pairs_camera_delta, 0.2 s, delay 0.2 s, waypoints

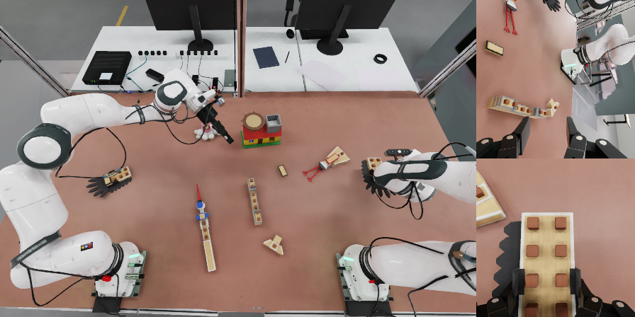R 690 79 1013, 7 17 98, 100 -1 -7, 71. L -34 -76 869, 66 74 14, 10 9 -99, 46. Camera 1046, -1 -44 -90

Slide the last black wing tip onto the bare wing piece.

R: position x=+86 y=+33 z=+61 rotation rx=+0.5 ry=+3.4 rz=+14.2 grip=-39 | L: position x=+1 y=+1 z=+0 rotation rx=-0.1 ry=+0.4 rz=+0.2 grip=+1
